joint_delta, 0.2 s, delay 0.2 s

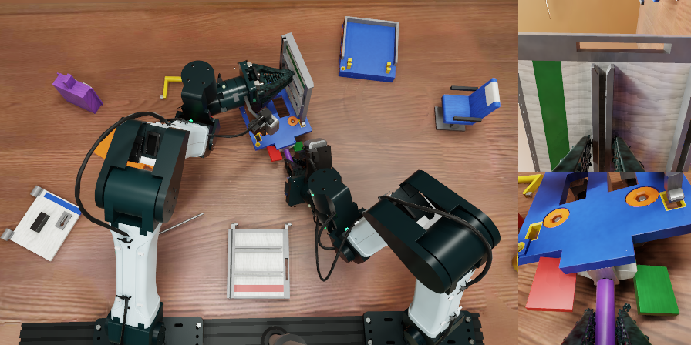R joints 37 111 24 59 9 22, 337 -33 28, 79 39 -48, 29 -92 -26, 11. L joints -14 131 69 63 57 90, 470 -22 154, 30 -95 0, 1 0 -100, 11. Camera 18 46 899, 33 -1 -95, -3 -100 0

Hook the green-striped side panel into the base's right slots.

R500500500500500500489 L500496494498493498489
